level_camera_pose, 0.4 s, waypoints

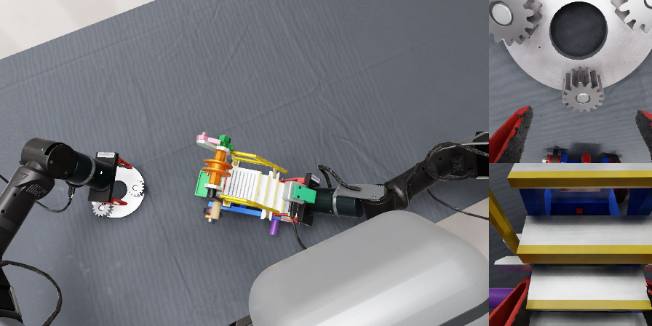R 87 861 121, -79 59 16, 20 0 98, 72. L -281 848 153, 26 97 -2, 9 0 100, 76. Camera 923, 0 97 23, 100 0 0
R522715280421559516520500598072 L430712288526597498509500600076

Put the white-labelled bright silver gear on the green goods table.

R519715286420559506508500600031 L430712288526597498509500600077
